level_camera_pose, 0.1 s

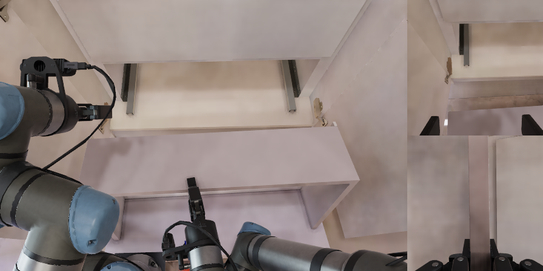R -36 745 172, -19 29 94, -1 -96 29, 20. L -270 574 299, 0 88 47, 100 -1 1, 88. Camera 1170, -1 92 39, 100 1 0
R491686293481529594499404529020 L433644325500588547600499501088

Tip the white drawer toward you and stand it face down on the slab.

R491687289481527594500404528000
